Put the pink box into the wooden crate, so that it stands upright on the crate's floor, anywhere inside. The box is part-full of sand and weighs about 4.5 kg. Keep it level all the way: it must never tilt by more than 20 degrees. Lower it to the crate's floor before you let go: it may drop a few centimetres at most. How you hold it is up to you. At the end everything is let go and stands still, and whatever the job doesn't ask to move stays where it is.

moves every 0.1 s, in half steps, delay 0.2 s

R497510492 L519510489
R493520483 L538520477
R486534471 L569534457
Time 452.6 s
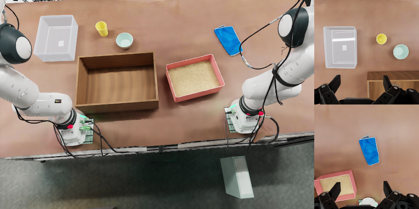C572 R621672469498600493600502506089e628630360 L373675461497600504600503502089e368629342

R481544459 L597546439
R476554440 L622554416500498500500
R471560426504500500500 L633558399500496498500
R468570414506498500500 L638562390498496498500
R465576405506498500500 L638564388498494496500
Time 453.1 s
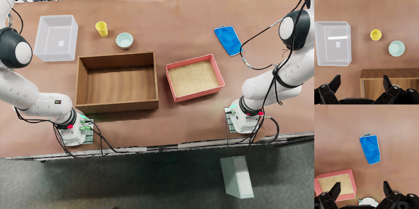C572 R617682464499600491600502508089e627629353 L393686452496600501600504502089e371628336

R465582401508498501500 L638564390496494496500
R463584399508498503500 L636564391494492496500
R463586399508498503500 L636564393494492494500
R463586399508498503500 L638564398492492493500
R463584403508496503500 L637564399492490493500
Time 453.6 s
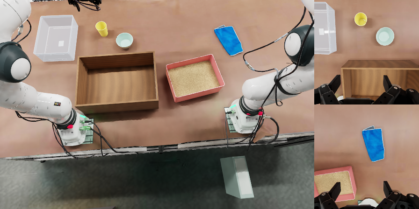C572 R611698450501600492599500512089e627627338 L420698434497600495600504505089e374627329

R463584405508496505500 L635562399492490493500
R462582407510496505500 L637562401490490493500
R462582407510496505500 L639564406490490493500
R464582409510496503500 L641568410488488493500
R464582411510494503500 L644572414486488493500
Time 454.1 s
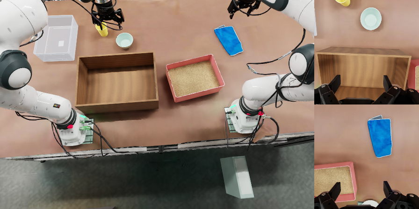C572 R605715435501600494598500517089e628628324 L446710416499599489599502510089e377627328

R464584413510494503500 L646574414484488493500
R466584415510496505500 L648576416482490493500
R468586420510496505500 L650578416482490493500
R469586422510496505500 L652576417482488493500
R471584428510498505500 L654574419482488493500
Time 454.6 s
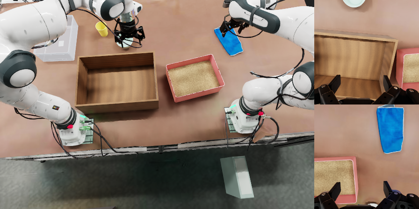C572 R599730422501600495597500523089e629630315 L469723400501598482599502515089e383629334

R473584432510498503500 L656574419482488493500
R476580440508500503489 L656576421482490493489
R480576446508500505489 L654580423482490493489
R483570457506502504478 L647586428484492495478
R484566465506502504488 L639590434486492495488
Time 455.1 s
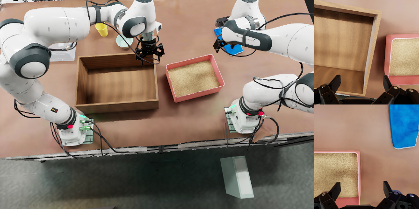C572 R594750410502600498596499527079e630631310 L497741382505596473598501522079e394636346

R486560475506504504478 L620590446490494497478
R485558481504504504488 L605590457496496498489
R487554487502504504489 L582584474500498500490
R487552491 L565578485
R486544495 L544564497
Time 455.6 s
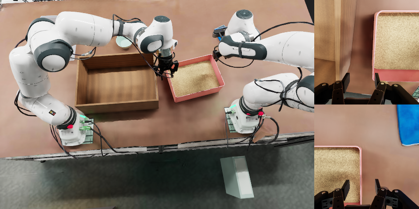C572 R593760406501600500596499527056e630631312 L515758370508594467597501525056e405645355

R486538497 L532552506
R488524499 L521530512
R488514499 L515514513
R488506499 L513502513
R488502499 L511498511
